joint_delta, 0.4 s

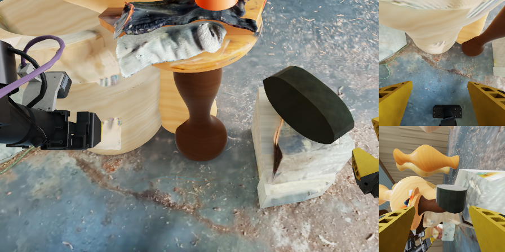R joints -37 46 30 12 -54 81, 288 -278 293, 95 30 -5, -2 -10 -99, 93. L joints 13 77 99 -82 6 11, 280 279 322, 49 0 -87, 1 -100 0, 93. Camera 12 8 721, 58 8 -81, 5 -100 -7

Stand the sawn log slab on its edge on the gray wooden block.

R450488498379417451501
